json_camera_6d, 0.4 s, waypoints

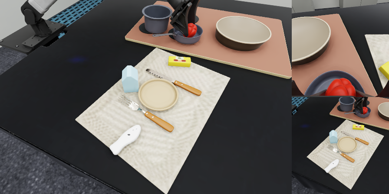R 176 -271 588, 68 72 12, -61 65 -45, 50. Camera 374, -2 -58 -81
{"arm": {"position": [0.176, -0.271, 0.588], "rotation": [0.405, -0.238, -0.883, -0.606, 0.653, -0.455], "gripper": 0.050}}

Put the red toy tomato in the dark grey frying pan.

{"arm": {"position": [0.178, -0.276, 0.593], "rotation": [0.405, -0.250, -0.879, -0.584, 0.669, -0.459], "gripper": 0.010}}
